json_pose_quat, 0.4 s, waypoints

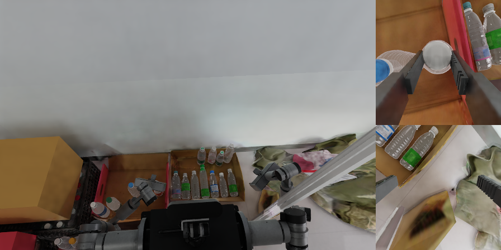R 317 -395 299, 31 1 -95, 64 -74 20, 92. L 356 195 201, 36 -9 -93, -26 -97 -1, 28. Camera -85 27 1486, 56 -4 -83, -7 -100 0
{"right": {"position": [0.317, -0.395, 0.299], "rotation": [0.052, 0.922, 0.354, 0.148], "gripper": 0.092}, "left": {"position": [0.356, 0.195, 0.201], "rotation": [0.021, 0.974, -0.129, 0.185], "gripper": 0.028}}

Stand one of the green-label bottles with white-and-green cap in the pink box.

{"left": {"position": [0.356, 0.195, 0.202], "gripper": 0.055}}
